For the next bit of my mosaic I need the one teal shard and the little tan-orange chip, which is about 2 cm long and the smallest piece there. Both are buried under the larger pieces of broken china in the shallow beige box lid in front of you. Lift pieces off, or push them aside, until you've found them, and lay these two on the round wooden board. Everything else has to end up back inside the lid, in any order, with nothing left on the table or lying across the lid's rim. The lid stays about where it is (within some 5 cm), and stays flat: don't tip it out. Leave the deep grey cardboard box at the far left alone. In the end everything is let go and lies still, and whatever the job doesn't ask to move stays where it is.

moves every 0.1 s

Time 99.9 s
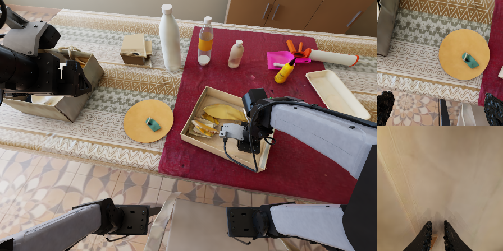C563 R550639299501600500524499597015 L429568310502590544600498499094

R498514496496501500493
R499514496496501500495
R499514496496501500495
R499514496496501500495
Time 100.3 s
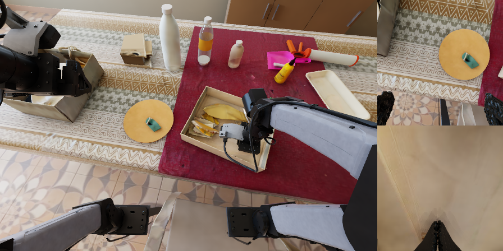C563 R550639298501600500524500597002 L429568310502590544600498499094

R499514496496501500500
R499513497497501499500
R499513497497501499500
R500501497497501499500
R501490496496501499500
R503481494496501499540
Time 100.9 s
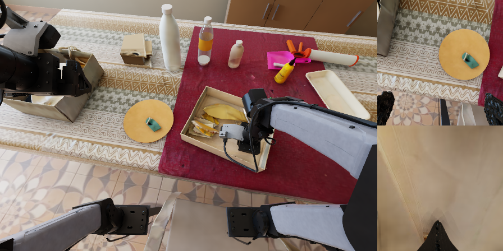C563 R550639297501600498524502597009 L429568310502590544600498499094

R504473493497500499540
R508469492500500500526
R512468489501500500505
R510476495502500500500
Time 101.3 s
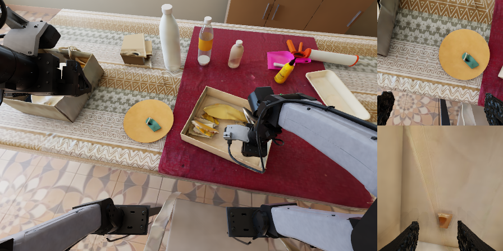C563 R552633293501600495526505597044 L429568310502590544600498499094

R505485502
R501490506
R501491508503500500500
R501491509503500500500
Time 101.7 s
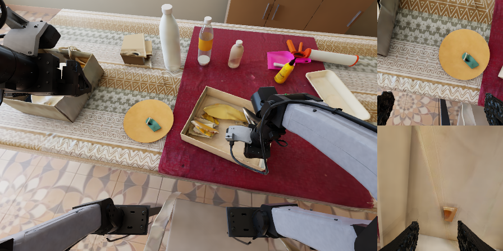C563 R553632291500600494525506597044 L429568310502590544600498499094

R501491509503500500500
R500491509503500500500
R500491509503500500500
R500491509503500500500
R500491509503500500500
R500491509503500500500
R500492508503500500500
R501495504
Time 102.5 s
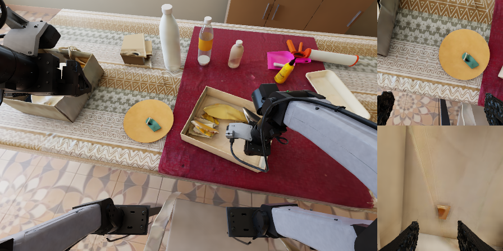C563 R553631294500600496525504597044 L429568310502590544600498499094

R501498501
R501498501
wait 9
R503512502501503499500
R505523504502506499500
R506531505502508499500
R505533504501509499500
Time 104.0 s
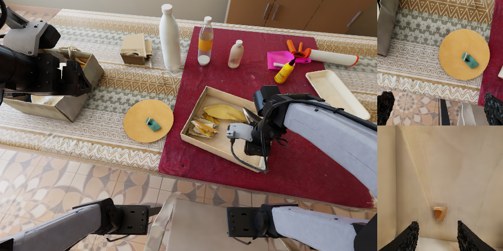C563 R554634294500600498528502596044 L429568310502590544600498499094

R503531503501506499500
R501528503501504499500
R501526501500502500500
R500525499
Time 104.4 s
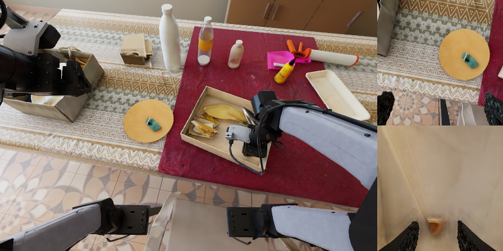C563 R554639295500600499530501595044 L429568310502590544600498499094

R500523498
R500521497499501500500
R500517494
R500513492497501499500
R500513492
R500513493
R500513493
R500513493
R500513494498501500495
R500514493498501500495
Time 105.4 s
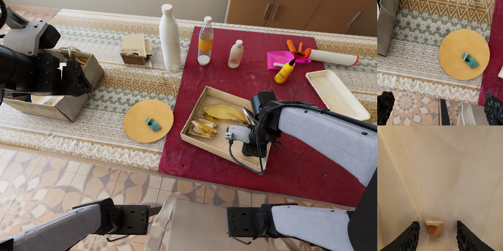C563 R554639295500600499530501595041 L429568310502590544600498499094

R500514493498501500492
R500514492497501500492
R499514491497501499492
R500514489496501499492
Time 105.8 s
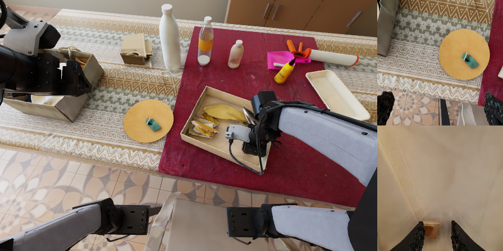C563 R554639296500600501530499595030 L429568310502590544600498499094

R500513489496501500492
R500513488496501500492
R500513489496501499492
R500513489496501499492
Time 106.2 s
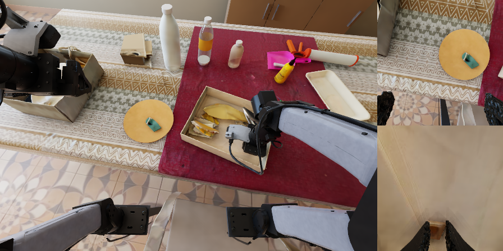C563 R554639296500600501530499595018 L429568310502590544600498499094

R500514489496501499492
R500513489496501499493
R500513489496501499495
R500513489496501499495
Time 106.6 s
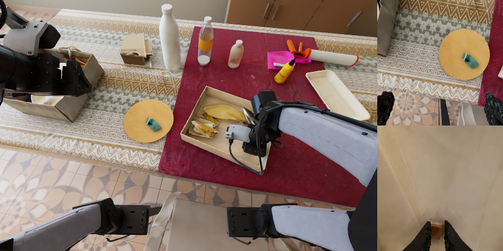C563 R554639296500600501530499595017 L429568310502590544600498499094

R500513489496501499506
R500498488495501499500
R500482487495501499500
R501461487495501499500
R501442491496501500500
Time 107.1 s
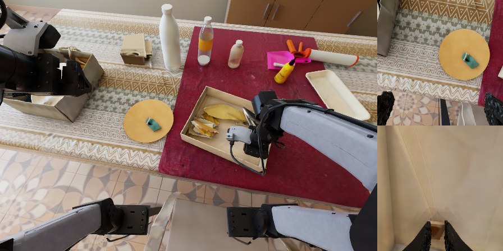C563 R554635293500600496530504595017 L429568310502590544600498498094

R490435504499503500500
R480442506498504501500
R470466506497506501500
R463485509498506502500
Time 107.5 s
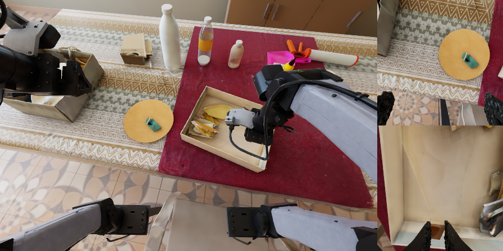C563 R549619299500600500531500595017 L429568310502590544600498498094

R461498513499508503500
R468500515500508503500
R466498520503508504500
R461497525505508504500
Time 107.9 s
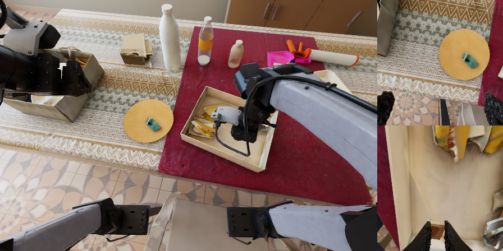C563 R539620301499600497536503593017 L429568310502590544600498498094

R454498529506508505500
R460498527506507505500
R460498527506508505500
R457498528506508505500
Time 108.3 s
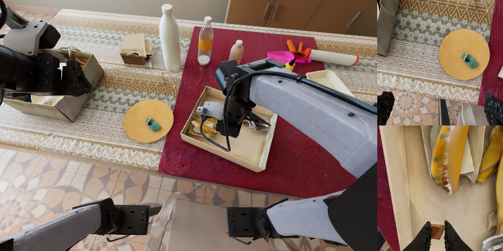C563 R529621306498600499540502592017 L429568310502590544600498498094

R451499530506507506500
R461499525505506505500
R461499525505507505500
R458498526505507505500
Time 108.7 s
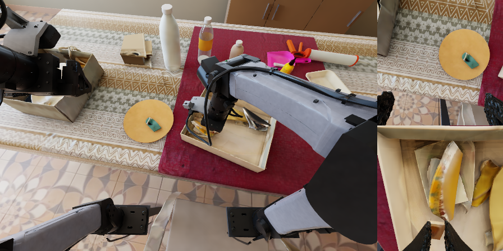C563 R518622311496600501543501590017 L429568310502590544600498498094

R450499529506507506500
R461499523505505505500
R461500523505506505500
R459499524505506505500
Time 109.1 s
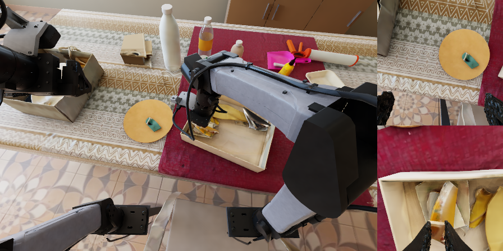C563 R508623316495600504547499588017 L429568310502590544600498498094

R450500528505506505500
R460501521505505505500
R461502520504506504500
R460501520503507504500
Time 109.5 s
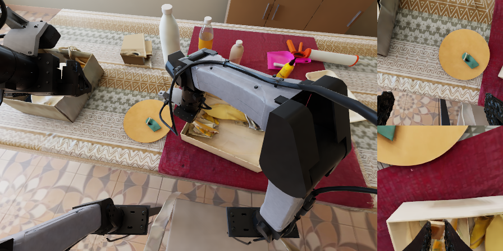C563 R497624322492599506550498586017 L429568310502590544600498498094

R453501524503506504500
R452504520502506503500
R455505517502506502500
R455505518502507502500
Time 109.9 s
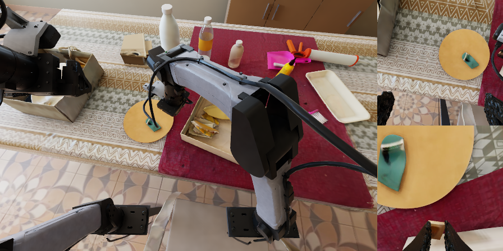C563 R483625329489599510554498584017 L429568310502590544600498498094

R469503513501506501500
R470508513501506500500
R470513512500506498500
R465516515500505498500
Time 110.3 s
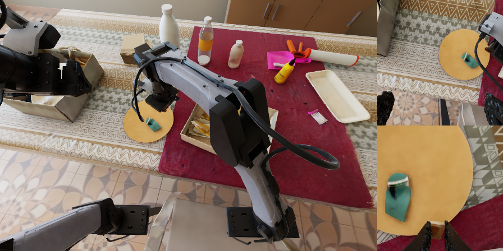C563 R472626334487598511557499582017 L429568310502590544600498498094

R475527508498503496500
R490532500496502494500
R500531498495502493500
R500526501497502494500
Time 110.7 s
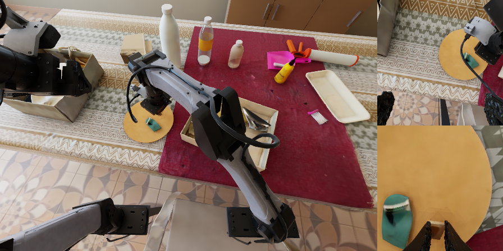C563 R468635334491599506558501582017 L429568310502590544600498498094

R498516503499501496500
R497514504501501498500
R496512506503501500500
R494513507504501501500
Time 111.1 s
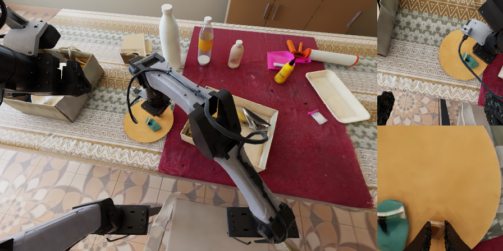C563 R468638334492600504558501582017 L429568310502590544600498498094

R493515508505501501500
R493513509505501502500
R495515507504501500500
R496517505502501499500
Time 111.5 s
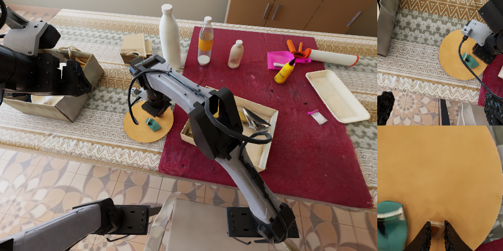C563 R468639334492600505558501582017 L429568310502590544600498498094

R496517505
R496517505
R496517505
R496517505502501499516
R496517505502501499516
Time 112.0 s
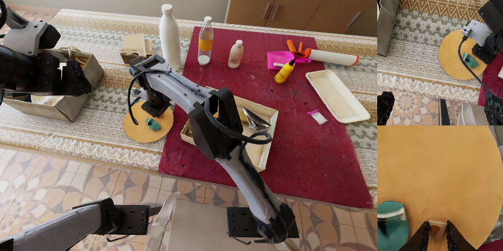C563 R468639334491600504558502582027 L429568310502590544600498498094

R497517506502501499510
R498517506502501499500
R498517506502501499500
R498517506502501499500
R497517506502501499500
R497517505
R498517506
R498517506502501499500
R498517506502501499500
R498517506
R498517506
R498517506
R498517506
R502500500500501496500
R507484495497501494500
R506460492502502498500
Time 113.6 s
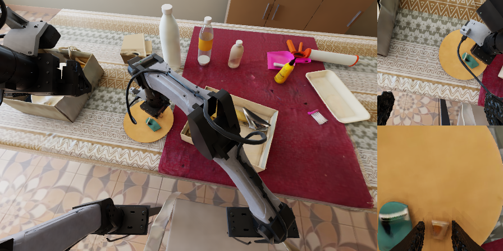C563 R467637334492600504558502582032 L429568310502590544600498498094

R507439488506502503500
R519433473504502501500
R522421467504501501500
R514435476505501502500
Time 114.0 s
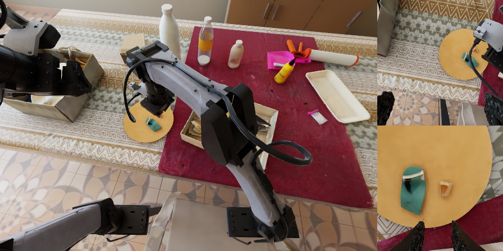C563 R473622327492600504559502581032 L429568310502590544600498498094

R516442474503501501500
R519450471
R516464478501500498500
R508471488503500500500
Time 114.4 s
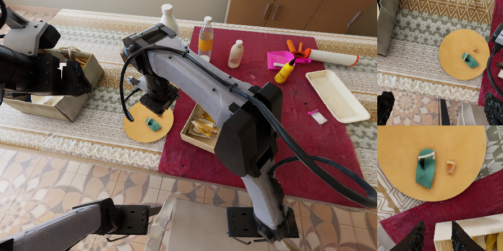C563 R476612321491600504559502581032 L429568310502590544600498498094

R501480497505500501500
R499487501504500501500
R499487502504500501500
R498487502504500501500
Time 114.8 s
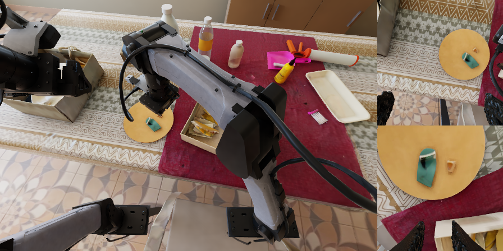C563 R477611320491599505559501581032 L429568310502590544600498498094

R498487501504500501500
R498487501504500501500
R498487502504500501500
R498487501504500501500
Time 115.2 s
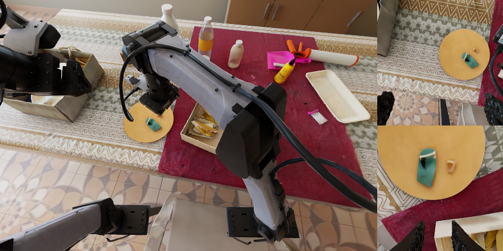C563 R477611320491599505559501581032 L429568310502590544600498498094

R498487501504500501500
R498487502504500501500
R498487502504500501500
R498487501504500501500
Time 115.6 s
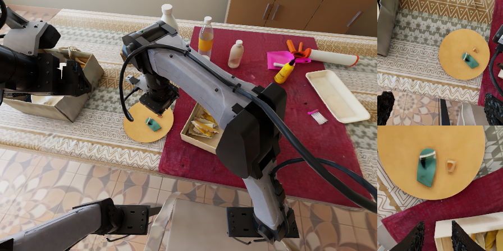C563 R477611320491599505559501581032 L429568310502590544600498498094

R498487501504500501500
R499487502504500501500
R499487502504500501500
R498487502504500501500
R498487501504500501500
R498487502504500501500
R499487502504500501500
R498487501504500501500
R498487501504500501500
R498487501504500501500
R498487502504500501500
R499487502504500501500
R498487501504500501500
done
